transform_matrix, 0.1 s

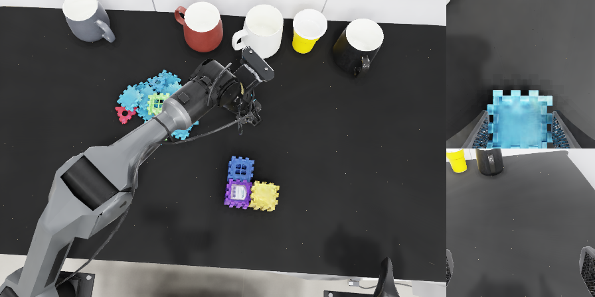R 97 -330 201, 89 -13 -44, -15 -99 -1, 100. L 435 -49 29, 26 -26 -93, -74 -68 -2, 49. Camera 98 -28 798, 28 2 -96, 8 -100 0
right matrix: 0.431 -0.149 0.890 0.097 -0.078 -0.989 -0.128 -0.330 0.899 -0.014 -0.437 0.201; gripper: 0.100
left matrix: 0.623 -0.737 0.262 0.435 -0.692 -0.675 -0.255 -0.049 0.365 -0.022 -0.931 0.029; gripper: 0.049

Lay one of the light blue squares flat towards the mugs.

right matrix: 0.430 -0.149 0.890 0.097 -0.078 -0.989 -0.128 -0.330 0.899 -0.014 -0.437 0.202
left matrix: 0.622 -0.737 0.265 0.435 -0.691 -0.676 -0.256 -0.049 0.367 -0.024 -0.930 0.020; gripper: 0.037
